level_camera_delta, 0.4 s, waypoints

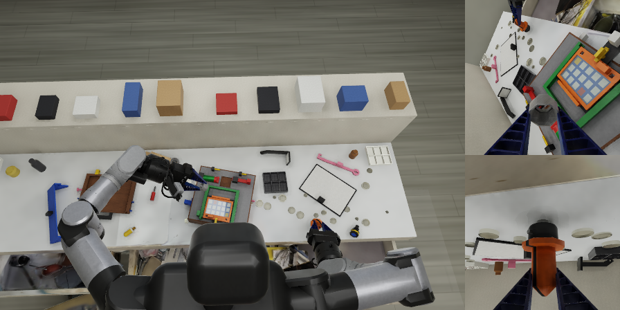R 353 1279 293, 7 69 72, -99 -1 10, 26. L -105 1136 399, 82 55 -17, -55 66 -51, 31. Camera 1341, 1 91 42, 100 -1 0

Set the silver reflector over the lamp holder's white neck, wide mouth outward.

R500500500500500500474 L505503499499500499469
